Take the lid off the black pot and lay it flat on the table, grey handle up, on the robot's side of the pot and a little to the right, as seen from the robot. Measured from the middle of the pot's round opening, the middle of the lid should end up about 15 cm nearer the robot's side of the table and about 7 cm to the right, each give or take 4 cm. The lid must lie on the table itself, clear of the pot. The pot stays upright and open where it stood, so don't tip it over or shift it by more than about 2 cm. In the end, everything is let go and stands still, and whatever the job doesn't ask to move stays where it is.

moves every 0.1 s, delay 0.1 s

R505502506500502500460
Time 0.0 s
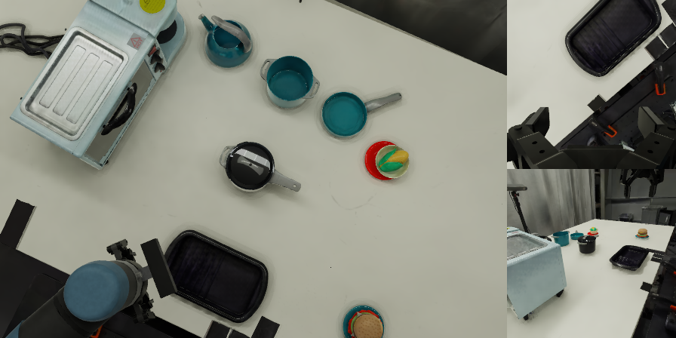C580 R444755246499600501538501407085

R510504513500505500460
R524511531500512500460
R536517547500518500490
R548523562499524500471
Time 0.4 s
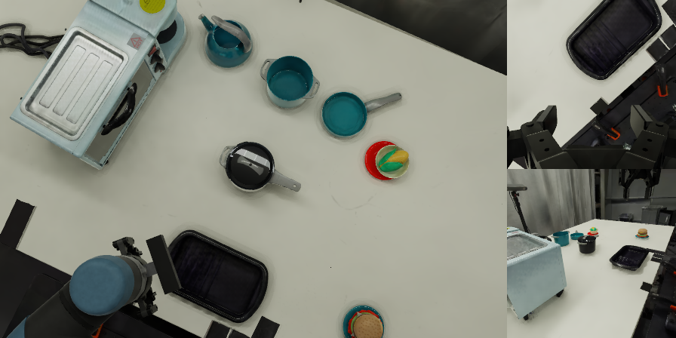C580 R447755249499600501534501406064

R556528572499527500485
R561532578499530500500
R563536581499531500500
R563539582499532500500
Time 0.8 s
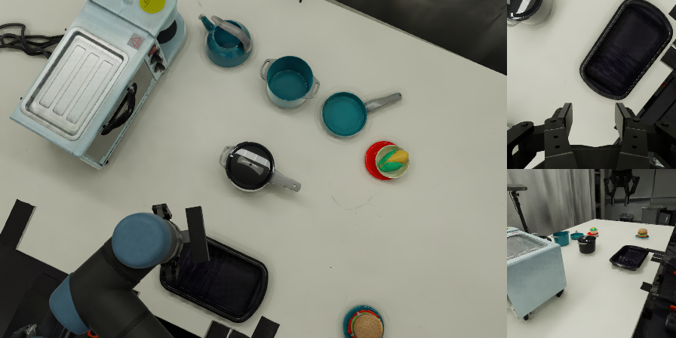C580 R460761265499600501513501401042

R563542582500532500500
R562546581500532500500
R561550580500532500500
R558555576499532500500
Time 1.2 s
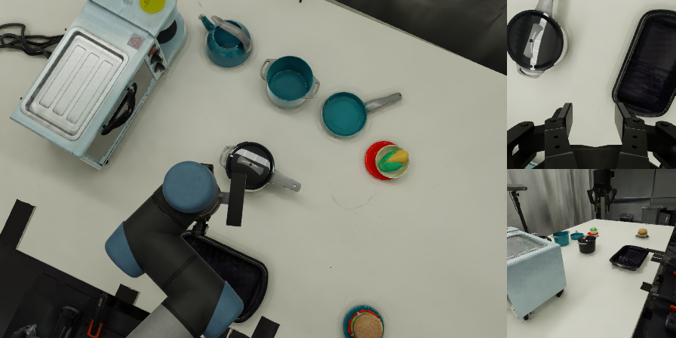C580 R475770285500600501486501401042

R555558572499531500500
R546557561499527500500
R538555551499524500500
R527546536499518500500
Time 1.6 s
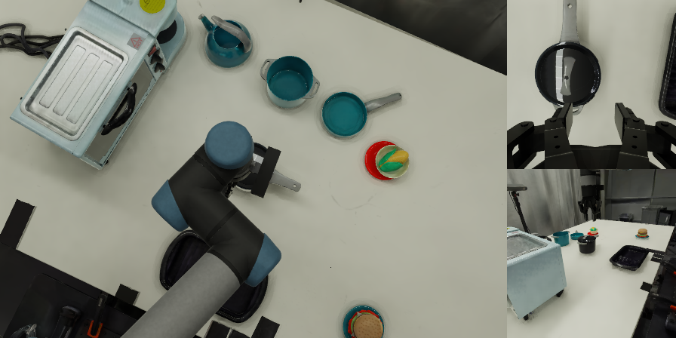C580 R489783302500600500461500408042

R519537525499514500500
R511525515500509500500
R506516509500505500500
R502509505
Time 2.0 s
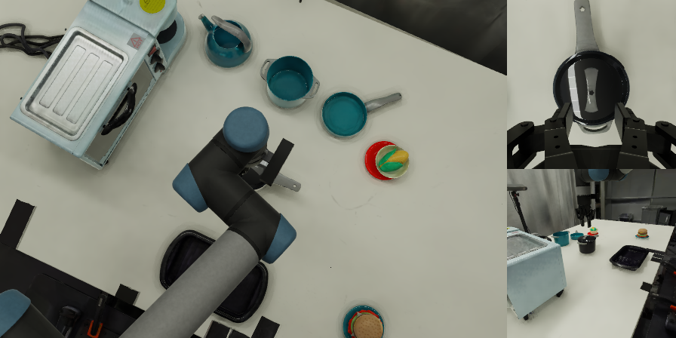C580 R494792308500600500450500414042

R500505503
R499503501
R499503501
R499502500
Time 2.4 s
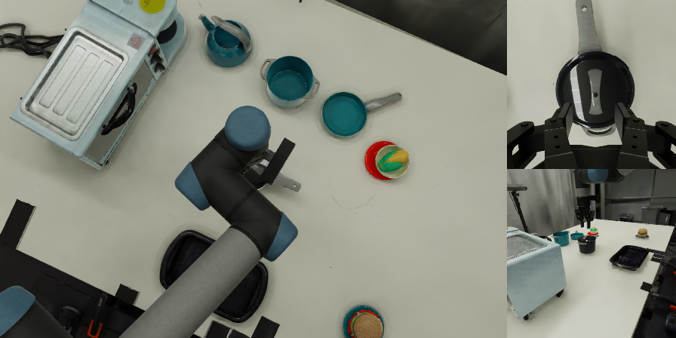C580 R495794310500600500448500415042

R499502500
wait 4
R500509498
R500519497500498500500
R500528497
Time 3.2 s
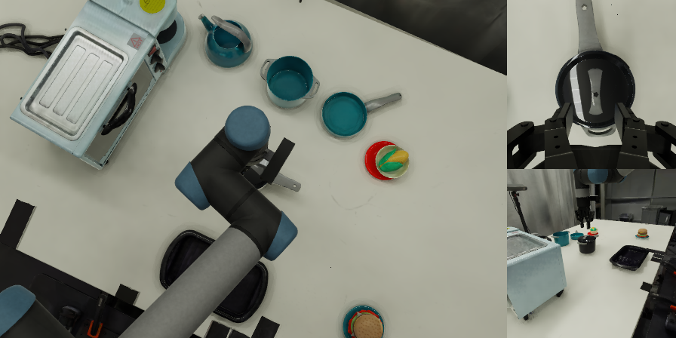C580 R495794310500600500448500415042

R501534497500496500500
R501533498500497500500
R501530498
R501523498
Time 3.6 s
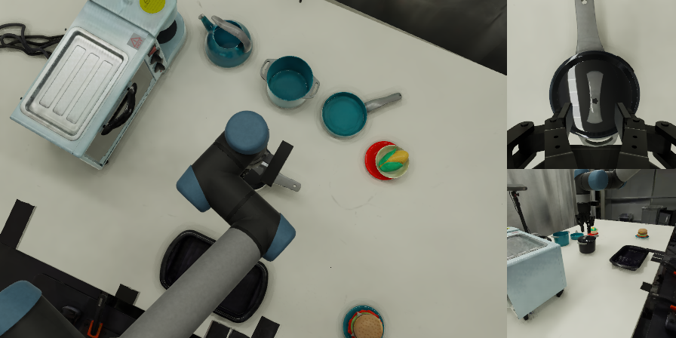C580 R495802309500600500450500413042

R501517498
R501512498
R501508498
R502505499
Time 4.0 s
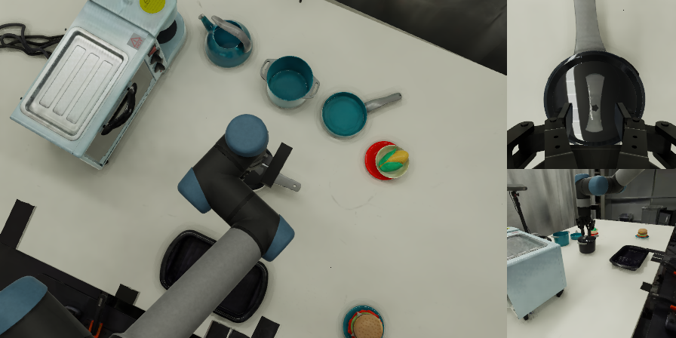C580 R495806309500600500451500413042

R502504499
R502502499500500500460
R502501499500500500460
R501500498500500500460
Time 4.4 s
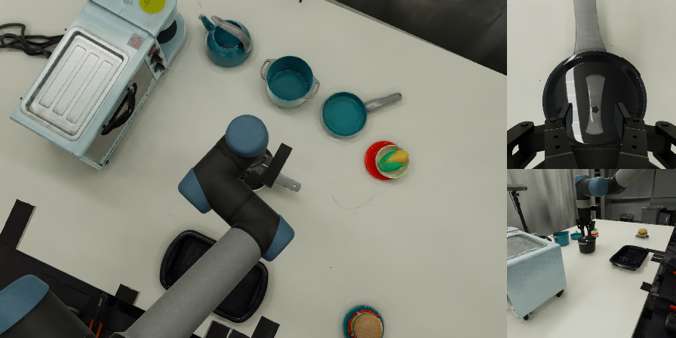C580 R495807309500600500451500413042

R501500498
R501500499500500500472
R501500499500500500487
R501500499499500500488
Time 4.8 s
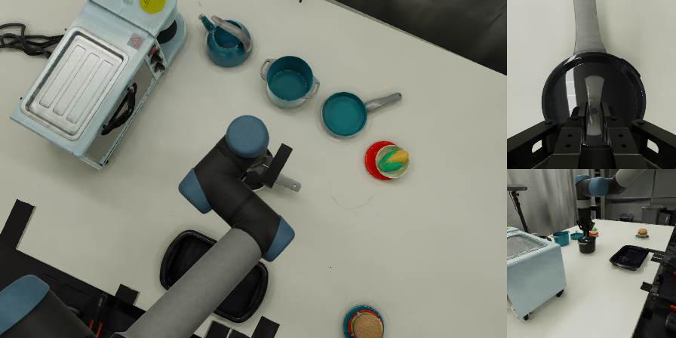C580 R495807309500600500451500413012

R501500499499500500488
R501493499499500500488
R501486499
R502477484
R503469469
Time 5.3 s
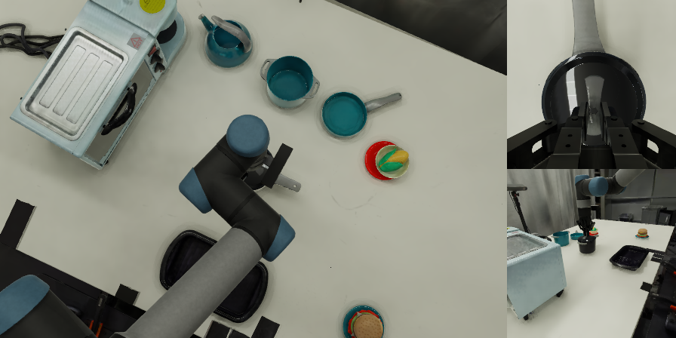C580 R495807309500600499451499413012

R505472448
R506479432
R506489421
R507497415
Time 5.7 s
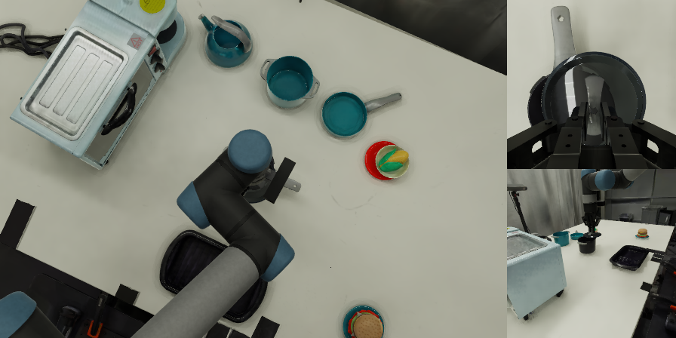C580 R496801298500600499451499413012

R506518423
R505536432
R504551452
R502561469
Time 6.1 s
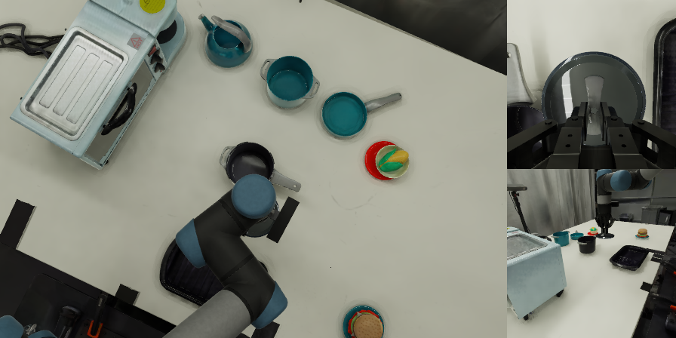C580 R497805279500600499451499413012

R501559483
R501555491
R500545496
R500536498
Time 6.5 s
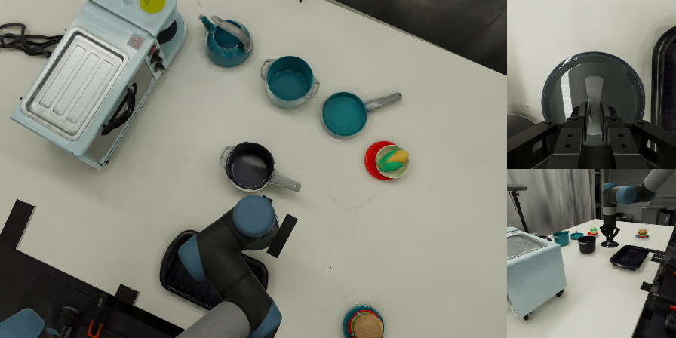C580 R498819274500600500451500413012

R500525499
R500517499
R501510499
R501505500
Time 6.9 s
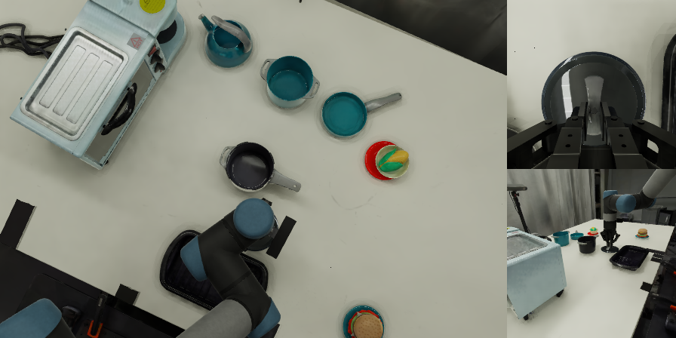C580 R497826273500600500451500413012

R501502500
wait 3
R500502500
R500504500
R500504500501500500533
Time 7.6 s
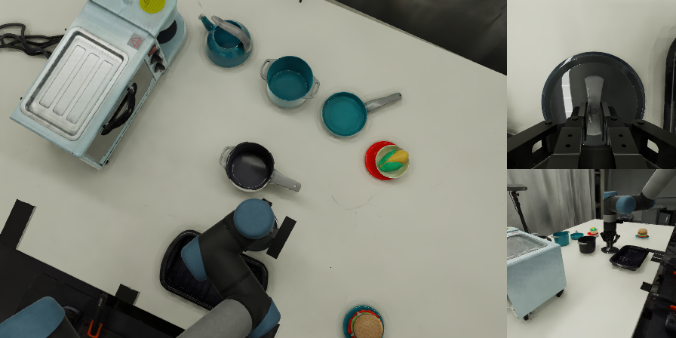C580 R498827273500600499451500413012

R500505500501500500533
R500502500500500500533
R499500500500500500533
R499490500500500500540
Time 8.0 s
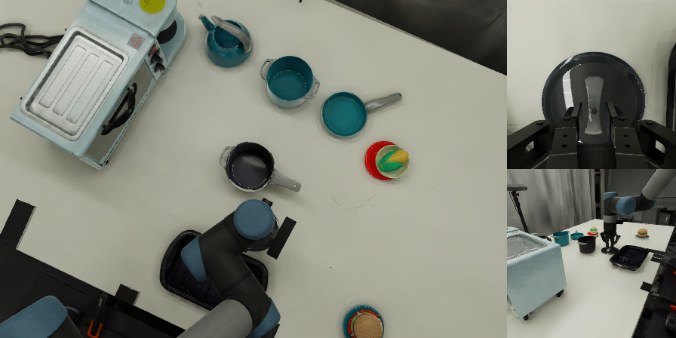C580 R498828273501600500451500413030

R499480500500500501540
R499461500500500500540
R500445501500500500539
R500436501501500500526
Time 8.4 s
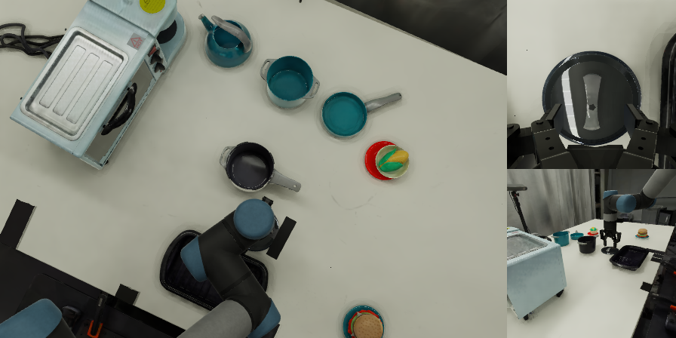C580 R497824273500600499451499413066

R501432501501500500512
R500441501
R500451501
R500465501
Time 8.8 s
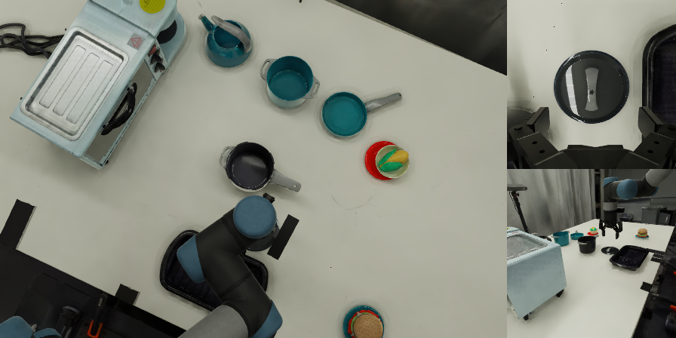C580 R497810273500600499451499413085

R500477502
R501486502
R501491502
R501494502
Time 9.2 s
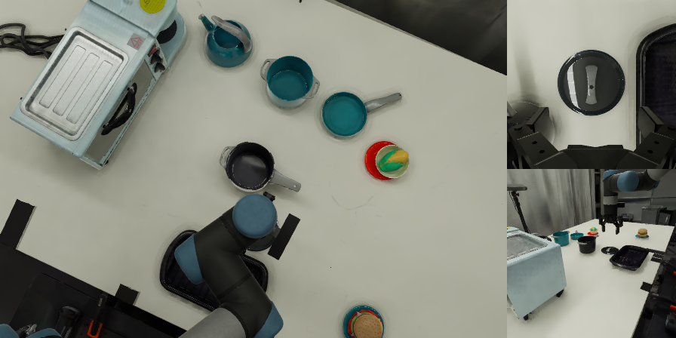C580 R497804273500600499451499413085

R500495501
R500495501
R500497501
R500498501
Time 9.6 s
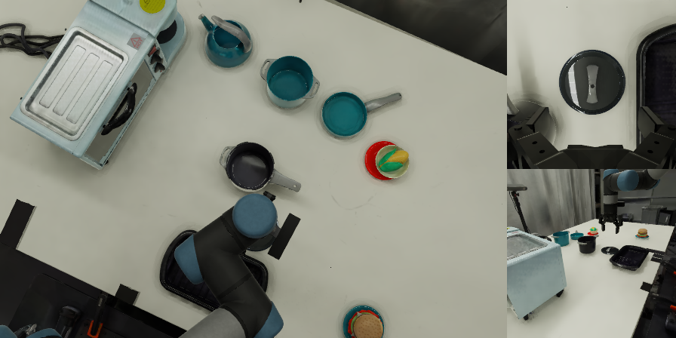C580 R498803273500600500451500413085

hold
hold
hold
hold
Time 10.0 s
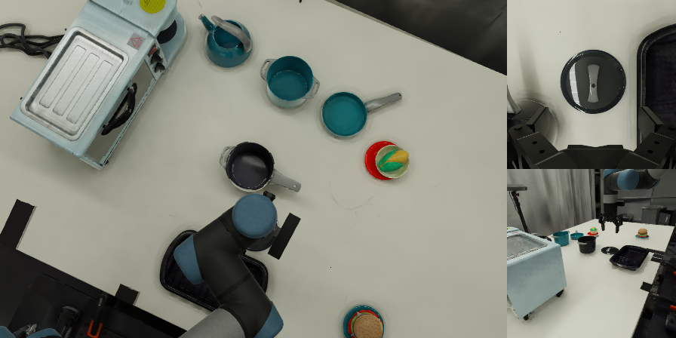C580 R498803273500600500451500413085

hold
hold
hold
hold
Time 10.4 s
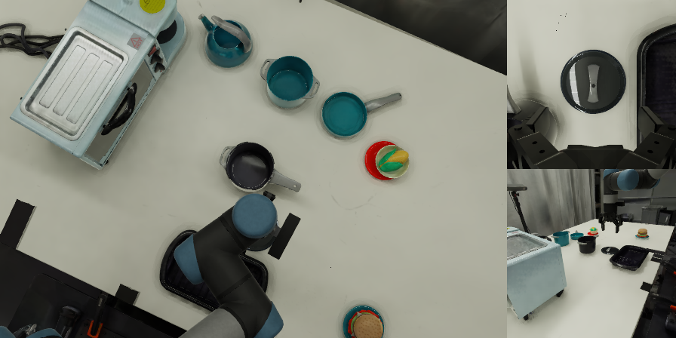C580 R498803273500600500451500413085

hold
hold
hold
hold
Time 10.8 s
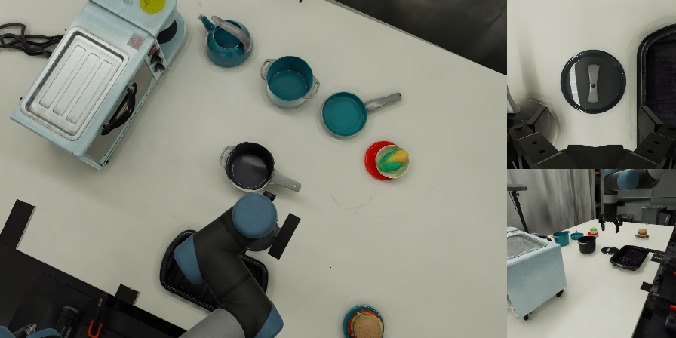C580 R498803273500600500451500413085

hold
hold
hold
hold
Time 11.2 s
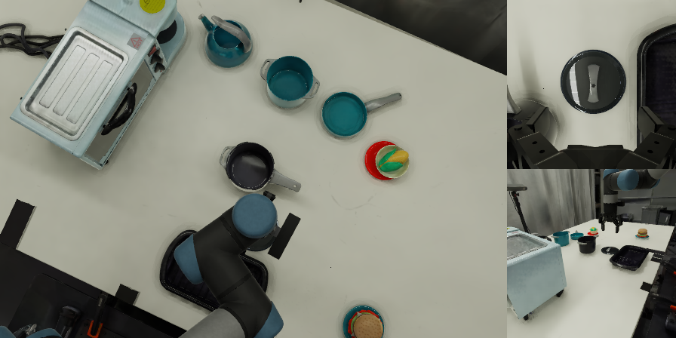C580 R498803274500600500451500413085

done
